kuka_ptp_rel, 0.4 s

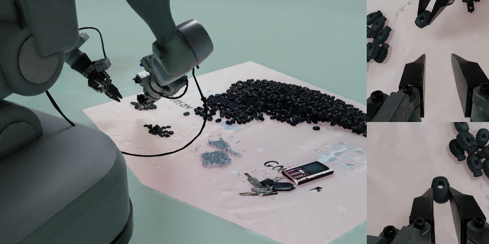R joints -37 77 -26 55 4 -10 -26, 492 79 40, 32 62 -72, 93 -36 11, 14. L joints 29 -42 48 -69 -30 -4 26, 454 146 79, 30 -63 -72, -94 -34 -9, 22. Camera -604 -742 711, 76 45 -47, 51 -86 -1

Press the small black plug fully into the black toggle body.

R: PTP_REL {A1 -1.37, A2 4.06, A3 1.79, A4 -2.60, A5 1.75, A6 -3.14, A7 3.74}
R: GRIP(0.0)
L: PTP_REL {A1 4.69, A2 3.76, A3 -4.12, A4 -3.39, A5 -3.70, A6 0.88, A7 -0.90}
